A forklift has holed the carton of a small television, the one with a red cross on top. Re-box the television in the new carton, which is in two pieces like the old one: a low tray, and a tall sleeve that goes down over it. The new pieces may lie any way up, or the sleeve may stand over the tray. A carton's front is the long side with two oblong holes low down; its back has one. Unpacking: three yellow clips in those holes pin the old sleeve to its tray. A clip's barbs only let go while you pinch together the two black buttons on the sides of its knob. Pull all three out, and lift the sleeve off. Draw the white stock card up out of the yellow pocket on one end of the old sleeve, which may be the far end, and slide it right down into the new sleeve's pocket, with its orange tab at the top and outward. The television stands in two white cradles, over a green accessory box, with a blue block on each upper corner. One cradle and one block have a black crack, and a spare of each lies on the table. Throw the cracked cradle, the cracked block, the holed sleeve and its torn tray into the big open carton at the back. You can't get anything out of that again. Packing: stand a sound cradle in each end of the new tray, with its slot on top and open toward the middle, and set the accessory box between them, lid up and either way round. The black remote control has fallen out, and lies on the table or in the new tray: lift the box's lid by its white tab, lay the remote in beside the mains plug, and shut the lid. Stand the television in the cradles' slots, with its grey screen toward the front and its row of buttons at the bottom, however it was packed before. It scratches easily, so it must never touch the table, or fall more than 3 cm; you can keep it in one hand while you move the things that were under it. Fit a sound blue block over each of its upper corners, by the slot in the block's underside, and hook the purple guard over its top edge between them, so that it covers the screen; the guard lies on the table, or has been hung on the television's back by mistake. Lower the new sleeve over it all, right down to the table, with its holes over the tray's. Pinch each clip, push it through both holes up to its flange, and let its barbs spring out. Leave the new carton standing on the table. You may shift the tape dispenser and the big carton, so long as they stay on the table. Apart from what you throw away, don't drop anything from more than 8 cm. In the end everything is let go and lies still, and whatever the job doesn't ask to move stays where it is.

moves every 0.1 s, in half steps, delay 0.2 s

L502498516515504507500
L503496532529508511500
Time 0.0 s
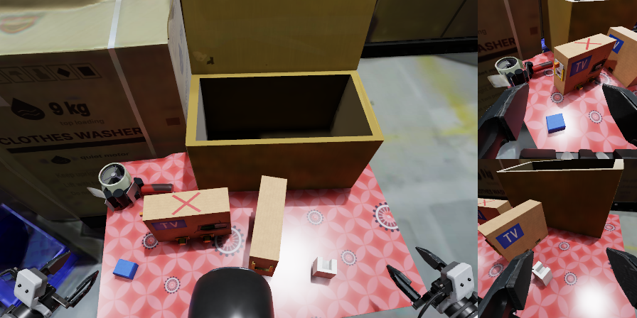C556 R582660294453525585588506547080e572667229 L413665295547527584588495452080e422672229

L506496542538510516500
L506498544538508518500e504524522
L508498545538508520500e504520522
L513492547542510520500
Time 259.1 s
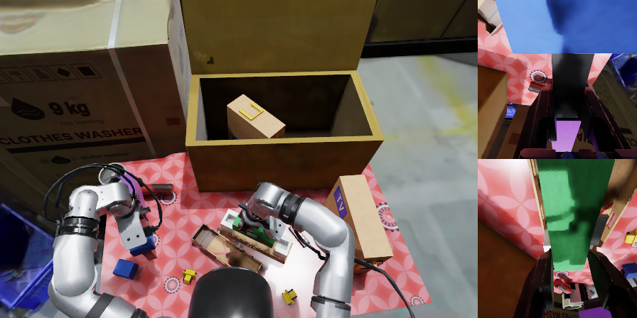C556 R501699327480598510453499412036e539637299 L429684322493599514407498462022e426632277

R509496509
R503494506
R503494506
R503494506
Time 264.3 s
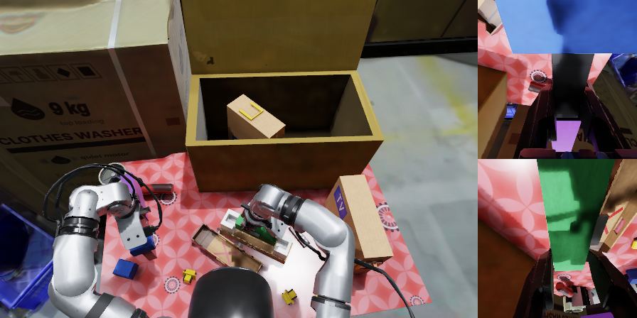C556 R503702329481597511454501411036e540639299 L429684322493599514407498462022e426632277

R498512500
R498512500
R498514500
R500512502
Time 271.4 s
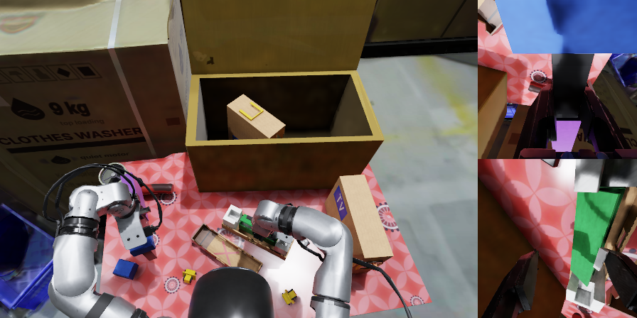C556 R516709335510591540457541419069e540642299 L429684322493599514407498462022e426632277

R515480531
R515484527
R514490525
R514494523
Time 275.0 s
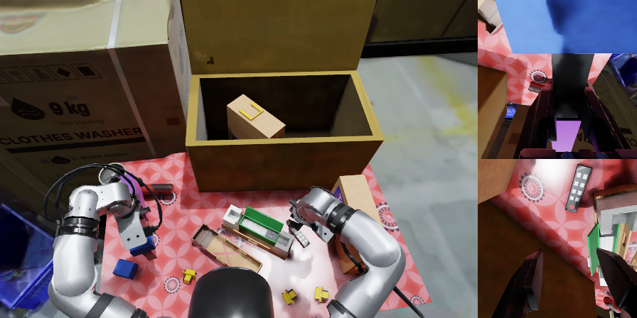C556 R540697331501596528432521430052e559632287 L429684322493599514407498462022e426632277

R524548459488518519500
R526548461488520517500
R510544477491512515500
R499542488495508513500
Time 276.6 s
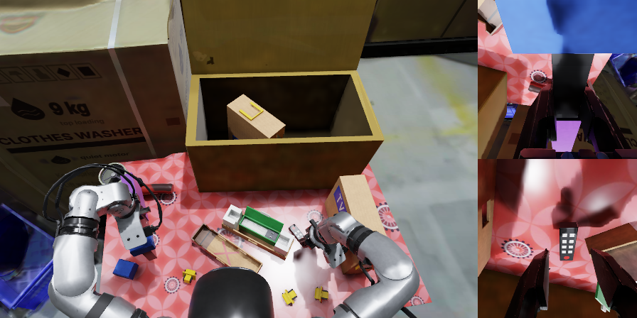C556 R548716321489597520418502443045e568642282 L429684322493599514407498462022e426632277

R497504494
R497504494
R495504494
R497504494
R497504494
R497504494
R497504494
R497504494
R498502496
R498502496
R498502496
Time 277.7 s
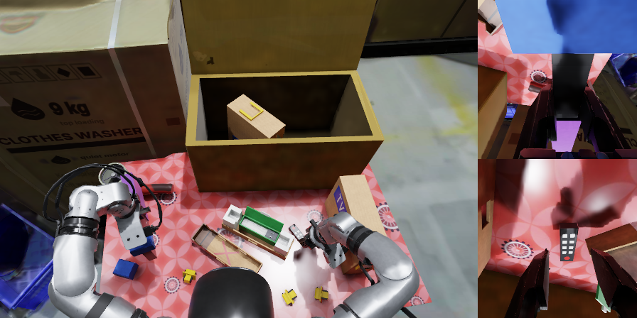C556 R548717321489597519417502444045e568643282 L429684322493599514407498462022e426632277

R498502496
hold
hold
R498502496
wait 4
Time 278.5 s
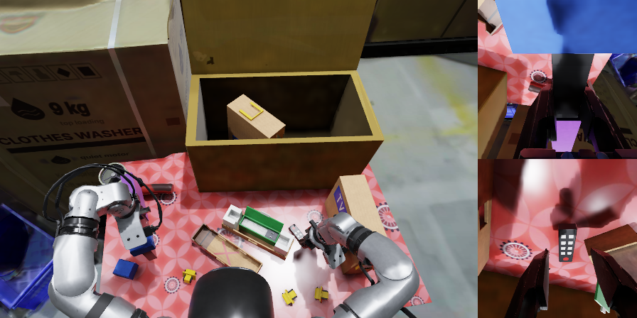C556 R548717321488597519418501443045e568643282 L429684322493599514407498462022e426632277

R497512506
R495522511500502502500
R495524513
R497520510
R497518508
R499518506
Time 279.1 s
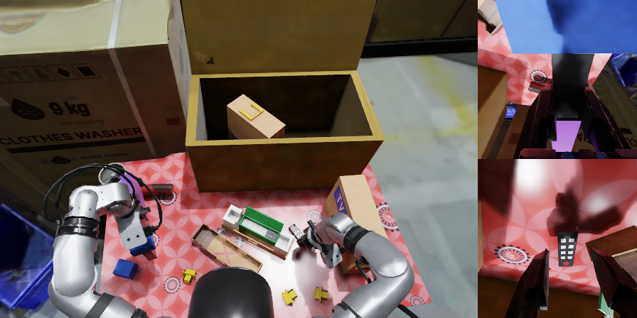C556 R547721322487597519417500444045e567645284 L429684322493599514407498462022e426632277

R503516506
R502514504
R502514504
R500514504
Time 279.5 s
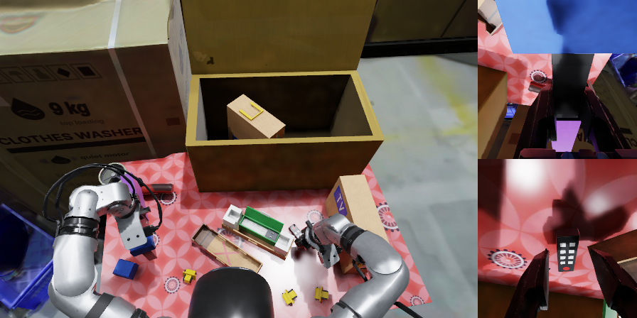C556 R546723323487597519417500445045e566647285 L429684322493599514407498462022e426632277

R502510504
R502506504
R502502502500500498460
R502502500500500498460
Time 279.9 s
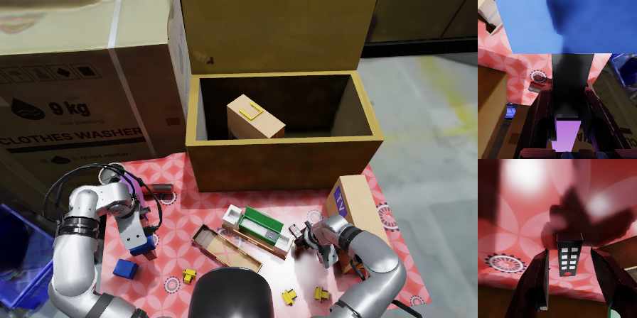C556 R546725324487597520417500445045e565648286 L429684322493599514407498462022e426632277

R502502500500500498471
R502502498500498498478
R500502498500498498478
R500502498500498500478
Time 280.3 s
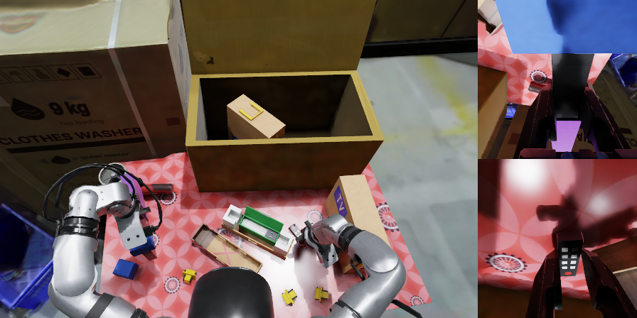C556 R546725324487597520417500445023e565648286 L429684322493599514407498462022e426632277

hold
hold
hold
hold
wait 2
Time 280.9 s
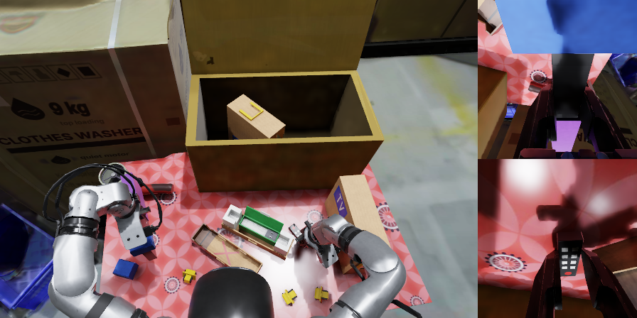C556 R546725324487597520417501445023e565648286 L429684322493599514407498462022e426632277

hold
hold
R502476498
R502450498
R493436509500496500490
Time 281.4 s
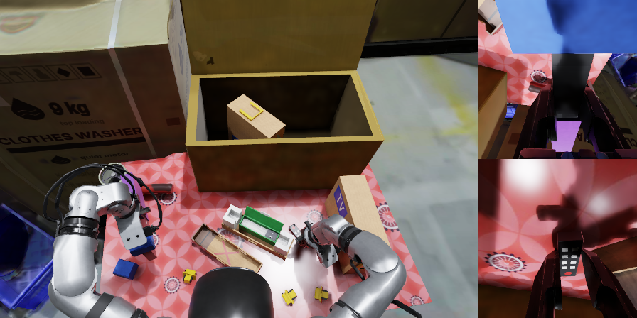C556 R546725324487597520417501444023e565648285 L429684322493599514407498462022e426632277

R482436520500492502490
R471436529500488500490
R467432537502484500490
R451430537502480498490
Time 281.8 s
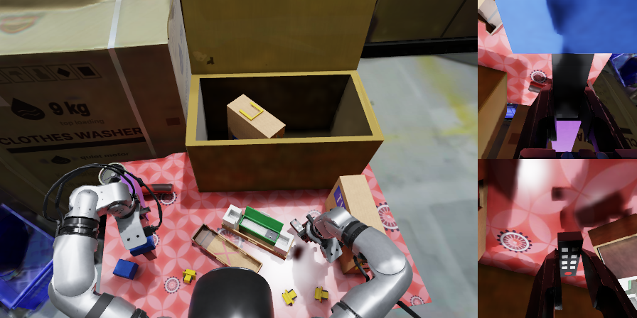C556 R546715325488597520419502441023e565642285 L429684322493599514407498462022e426632277

R441428534502478498490
R428444519500474498490
R424460507500472500490
R436474500500476500490
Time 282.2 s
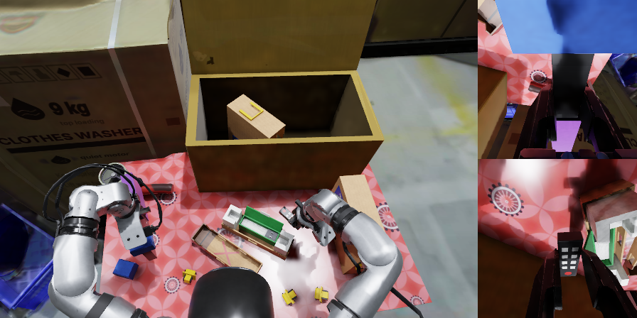C556 R536704331486597518428502431023e559638289 L429684322493599514407498462022e426632277

R433476496500476500490
R425478493500472500490
R431480493500476502490
R445502495500480502490
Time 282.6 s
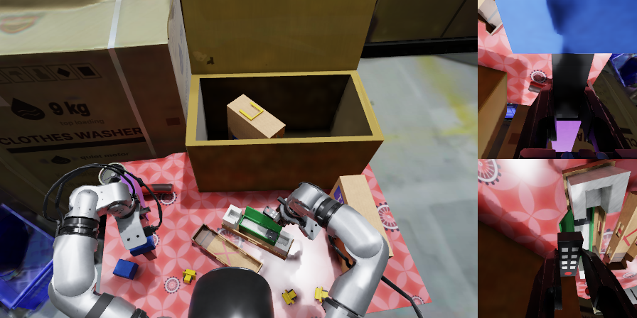C556 R525700330484598513440501420023e553636293 L429684322493599514407498462022e426632277

R455520496500484502490
R464522500502486502490
R480524504502494502490
R491524509
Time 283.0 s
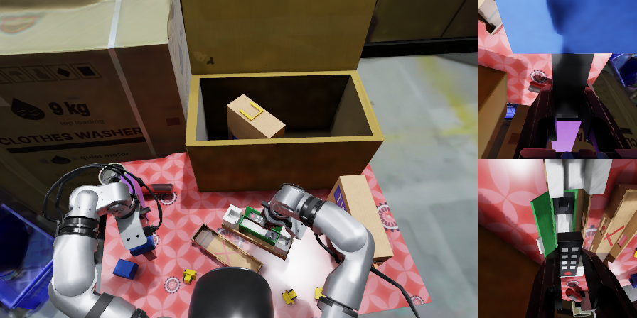C556 R515703328482598509451499413023e548637296 L429684322493599514407498462022e426632277

R495524509
R495510509
R495508507
R495508507
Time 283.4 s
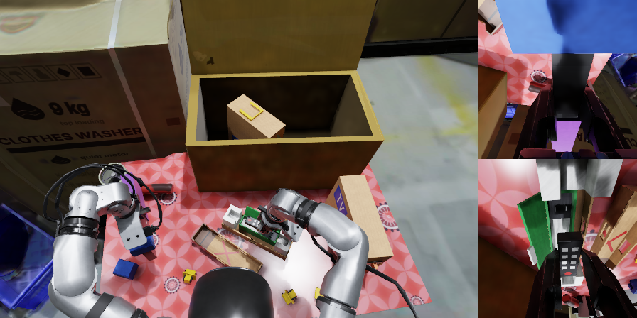C556 R514708328482598508452498412023e547640297 L429684322493599514407498462022e426632277

R495512507
R495510507
R495510507
R495508507
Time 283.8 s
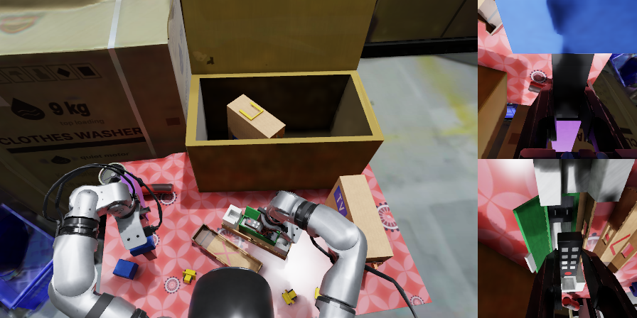C556 R514710328482598508452498412023e547641297 L429684322493599514407498462022e426632277

R495504507
R495500507
R495496507
R495496507
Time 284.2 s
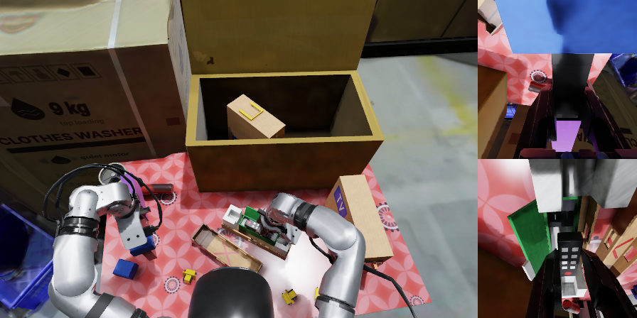C556 R514713328482598508452499412023e546643298 L429684322493599514407498462022e426632277

R497496506
R497494506
R494494505
R494494505
R494494505
R494494505
R494494505
R496494504
R496494504
R496494504
R496494504
R496494504
R496496504
R496496504
R496496502
R496496502
R496496502
R496498500
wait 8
R498502504504500502490
R499506508506500503490
R497508508505500506490
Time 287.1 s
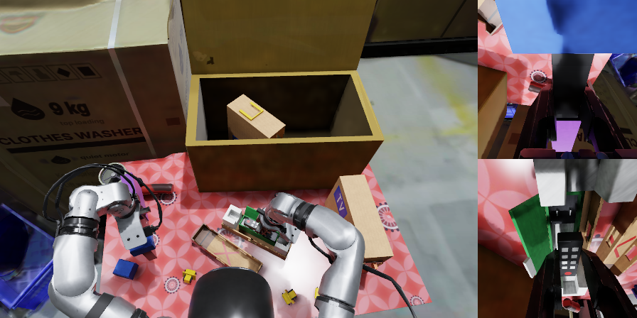C556 R513712329482598510452500412023e546643298 L429684322493599514407498462022e426632277

R503510506
R506508503
R506512501
R506516499
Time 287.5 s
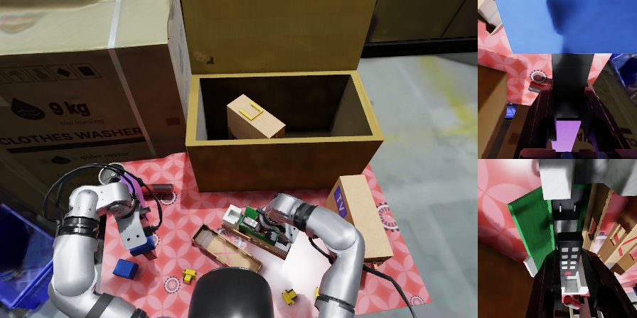C556 R512713330479597513452501412023e546644298 L429684322493599514407498462022e426632277

R506518499
R504518500
R504520500
R506518499
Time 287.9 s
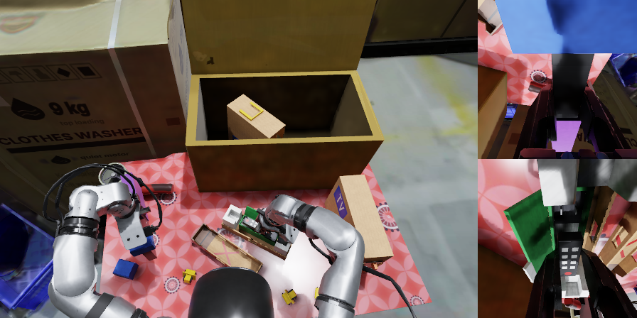C556 R512715330479597512452501412023e546645298 L429684322493599514407498462022e426632277

R506518499
R506518499
R504514500e494498503
R500500500500500500490
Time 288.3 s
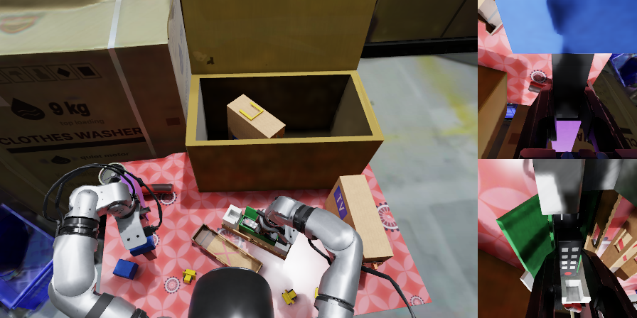C556 R512716330478597512452501412023e546646298 L429684322493599514407498462022e426632277

R500500500500500500490
hold
hold
hold
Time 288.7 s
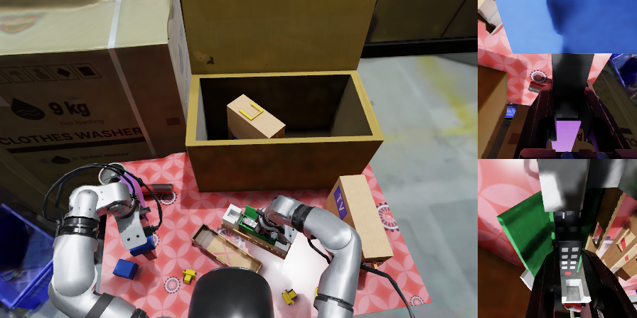C556 R512716331479597513453502412023e545645298 L429684322493599514407498462022e426632277

R502502500500500500514
R502502498500500500509
R502502498500500500506
R504502500
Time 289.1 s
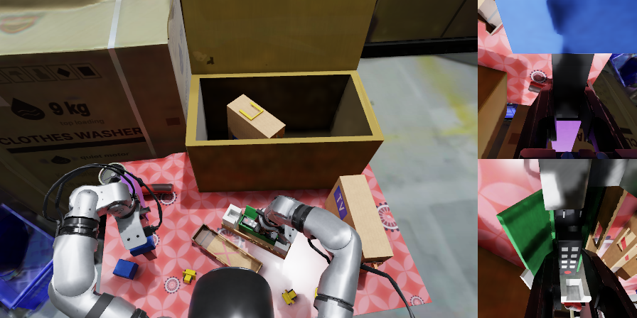C556 R512716331478597513453501412032e545645298 L429684322493599514407498462022e426632277

R504502500
R504502500
R504502500
R504502500
R504502500
R504502500
R504502500
R504502500
hold
R502476500
R502452500
R498434498498500500475
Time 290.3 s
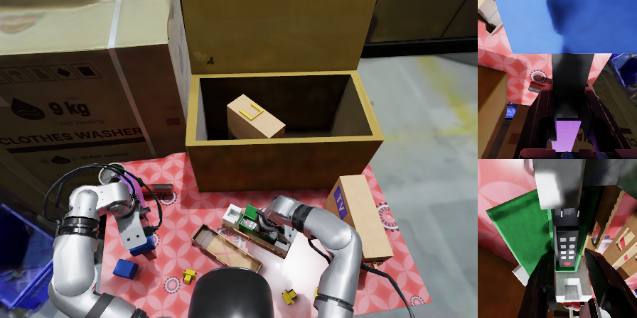C556 R512716331478597514453502412032e546643298 L429684322493599514407498462022e426632277

R491434495498498502475
R508456517498498502487
R524476542
R537498569
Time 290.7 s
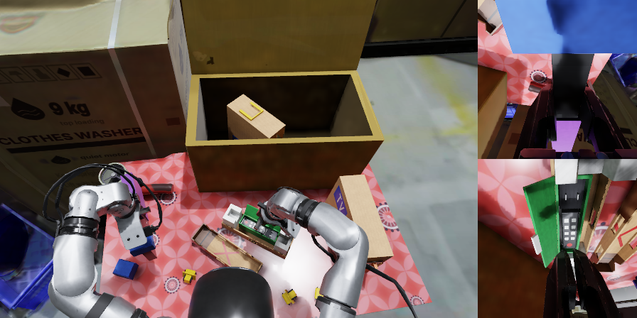C556 R513706332478597514452502412004e546639297 L429684322493599514407498462022e426632277

R537508575
R528532556
R522546536
R507534513e478516506
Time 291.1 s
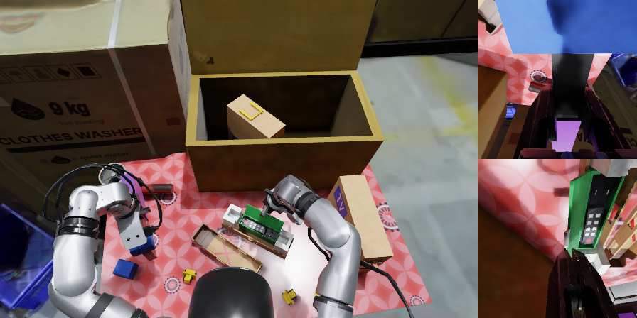C556 R518706342477596513452500412003e543641298 L429684322493599514407498462022e426632277

R501516506e484496504
R491494487
R483482473
R481478466
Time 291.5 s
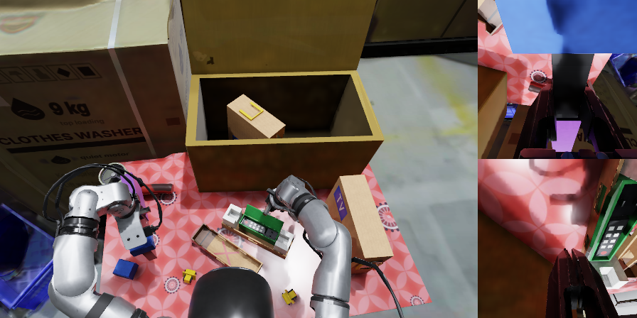C556 R519712344478597514452501412003e540644299 L429684322493599514407498462022e426632277

R481482468
R477492468
R477496468
R477504466
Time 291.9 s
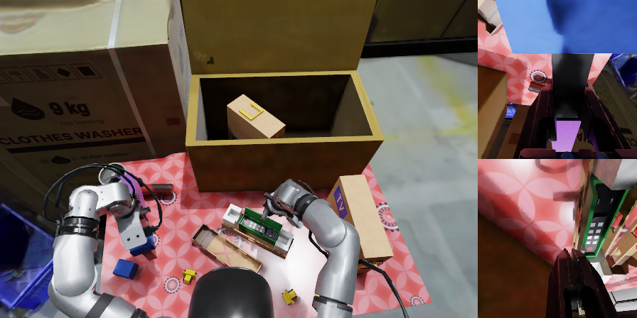C556 R517709339478597514452502412003e543639298 L429684322493599514407498462022e426632277

R477506466
R477512470
R479516474
R484514479
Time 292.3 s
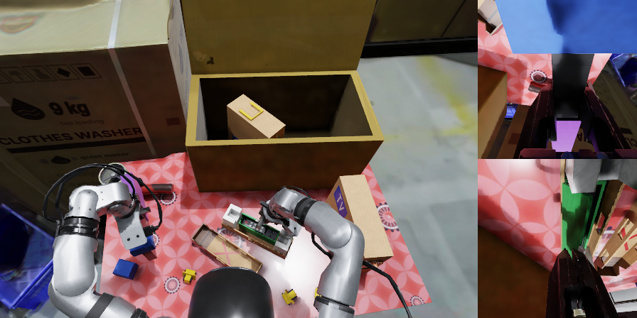C556 R514710334479597514452502412003e544638298 L429684322493599514407498462022e426632277

R487514485
R487514489
R489514493
R487514491
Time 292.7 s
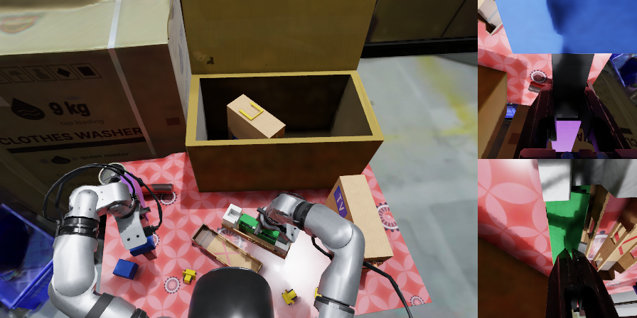C556 R513712331479597514452502412003e545639298 L429684322493599514407498462022e426632277

R487514493
R489516495
R492512497
R494506501
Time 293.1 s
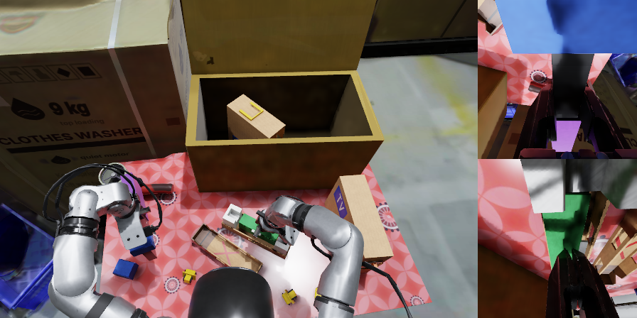C556 R512715330479597514452502412003e545640298 L429684322493599514407498462022e426632277

R494506497
R494504497
R494504497
R494506497
R496506496
R494504497
R493506495
R496506496
R496504496
R496504496
R493506495
R495506494
R496504496
R494504497
R501480492 L510498497504514502490
R507456487 L521496492508526503490
R513438485498498500500 L529494489511536505490
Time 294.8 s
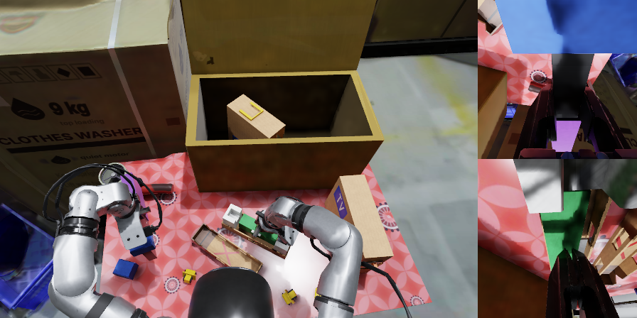C556 R512715330478597514452502412003e545640298 L429684322493599514407498463022e426632277

R513434485496500500500 L531492491511536505490
R521440488494506501500 L531492491511536505490
R531442491492512499500 L531490491511536505490
R544446498490518499500 L533490491508536503490
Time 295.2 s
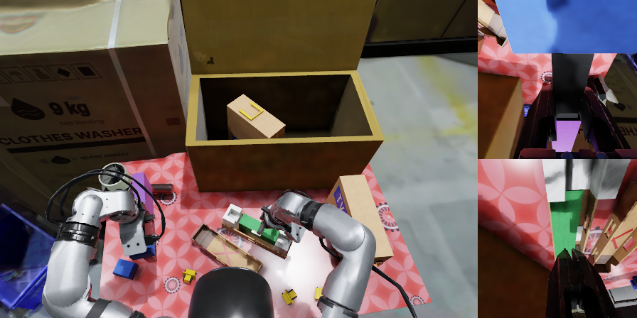C556 R516705329479597515451503413003e548634295 L433683321494598520402498480022e424632274

R554448501488524499500 L531490493508536503490
R542468502492518499500 L522494496506526503490
R545468504492520499500 L522494496506524503490
R553464505492524499500 L526494495506528503490
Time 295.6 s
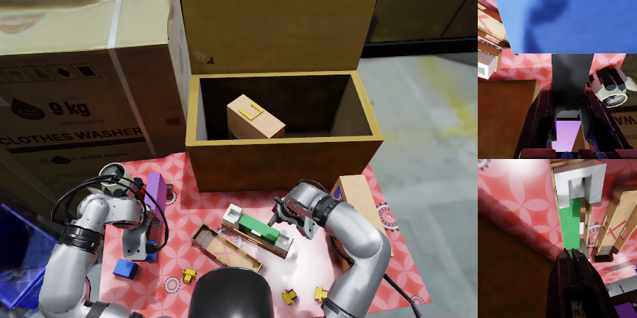C556 R524695329481597513441499419003e551628291 L439682320498597525400497501022e424632272

R547468507494522499500 L522496496504522502490
R553470507494524497540 L522496496504524504490
R561466506494528497540 L528498495502528504490
R551470507496524496532 L524498496502524504490
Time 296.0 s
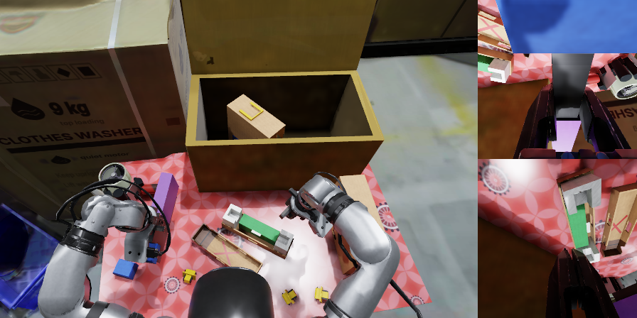C556 R531690329482598510430494428010e553626288 L443681319501596529401496515022e424632272

R555470505493526495513 L528498499502524502490
R561466504493530495500 L530498499502528502490
R553470505495526494500e504498496 L524500500500522502490
R555470503498528496500 L528498503502524502490
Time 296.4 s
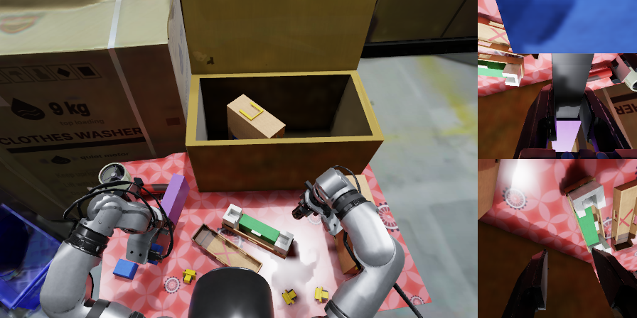C556 R540684330484598509420492441048e554624287 L447680319504596529405495530022e424632274

R562464500498532496500 L535500507502528502490
R550472501498526496500 L529500505502522500490
R556472499497528494500 L529500507502524500490
R564468496497534494500 L535500511502528500490
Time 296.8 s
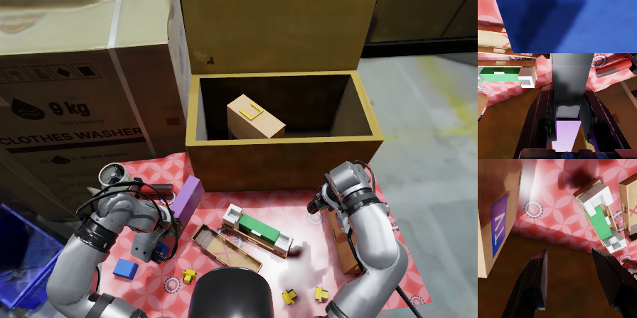C556 R549678329486599510411492456048e555623286 L453680319509596528411495544022e426632277

R550474497499526494500 L546504516502534500490
R528488499499514494500e486488501 L546500522504534500490
R508496501e486490501 L545498524504534500490
L544496522504534500490
